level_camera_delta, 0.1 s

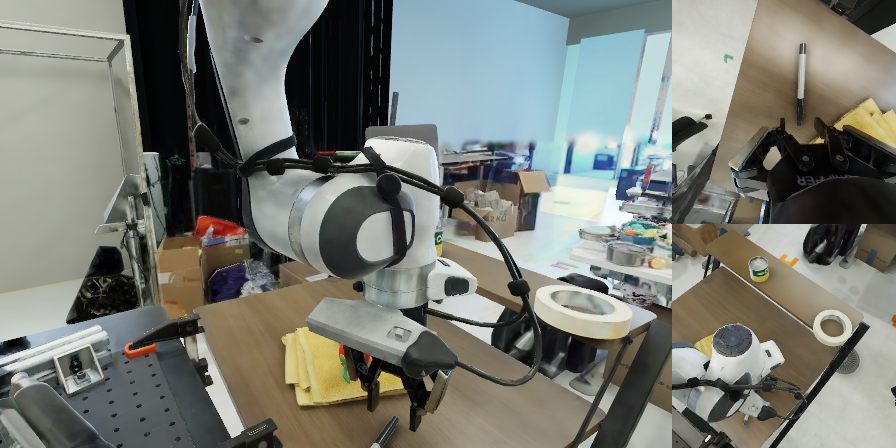R 75 361 416, 2 100 1, -83 1 56, 55. Camera 391, 0 25 97, 100 0 0

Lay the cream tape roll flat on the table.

R501423498500507501499
